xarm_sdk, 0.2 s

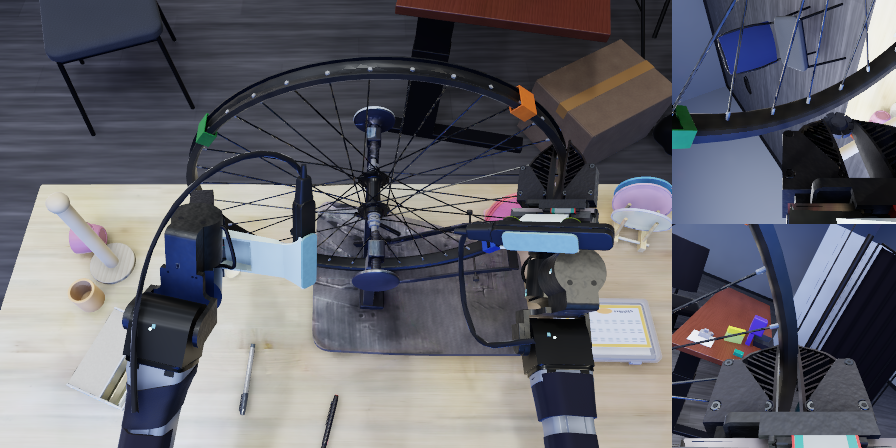R 460 -280 507, 95 -16 25, -26 -86 45, 18. L 411 224 413, 84 19 -50, -51 2 -86, 28. Camera 7 1 1117, 48 3 -88, 2 -100 -3
right.set_servo_cartesian([459.7, -279.8, 506.9, 60.6, -59.1, 106.2])
right.set_gripper_position(155)
left.set_servo_cartesian([411.2, 223.6, 412.9, -120.4, 6.6, -81.2])
left.set_gripper_position(249)

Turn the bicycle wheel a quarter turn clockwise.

right.set_servo_cartesian([456.8, -292.5, 472.7, 47.1, -69.3, 119.9])
right.set_gripper_position(122)
left.set_servo_cartesian([412.2, 221.5, 412.1, -120.2, 6.5, -80.7])
left.set_gripper_position(195)
